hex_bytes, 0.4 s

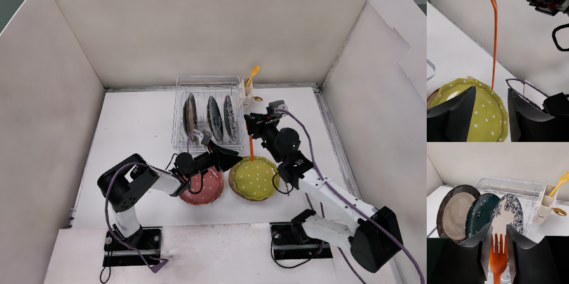R 122 666 508, -42 -4 91, 90 13 42, 20. L 78 779 415, 89 -16 43, 26 -59 -76, 40. Camera 968, 0 86 52, 100 1 0

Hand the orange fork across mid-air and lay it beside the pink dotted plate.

8027F47FC80B8027FFFFF83F81C8947D582C8198E9
